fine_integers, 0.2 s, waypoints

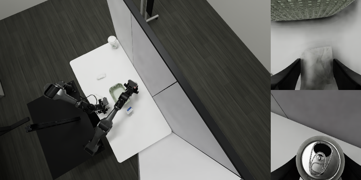R 586 -22 141, 65 32 -69, 44 -90 -1, 54. L 259 -44 47, 37 -5 -93, -9 -100 1, 55. Camera 490 -203 992, 9 16 -98, 86 -51 0
58619,-2178,14074,-26626,-6070,-11424,5437,25891,-4444,4731,30534,-1302,5830,5464

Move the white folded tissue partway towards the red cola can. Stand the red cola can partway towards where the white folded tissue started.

58675,-1519,12283,-26743,-6145,-11211,4944,25894,-5261,2936,30734,-1421,6097,5038
